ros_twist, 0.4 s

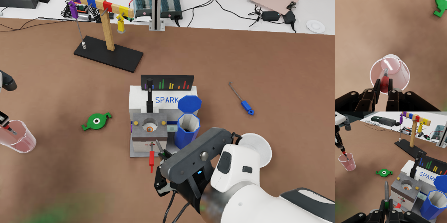R 184 -22 339, 60 45 -67, 60 -80 0, 10. L 340 468 166, 1 1 -100, -49 -87 -1, 18. Camera 12 5 848, 49 -5 -87, 1 -100 7

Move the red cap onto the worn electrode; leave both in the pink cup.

right_twist: {linear: {x: 0.000, y: 0.000, z: 0.000}, angular: {x: 0.00, y: 0.00, z: 0.00}}
right_gripper: {position: 0.000}
left_twist: {linear: {x: 0.002, y: 0.000, z: -0.071}, angular: {x: 0.00, y: 0.01, z: 0.00}}
left_gripper: {position: 0.000}
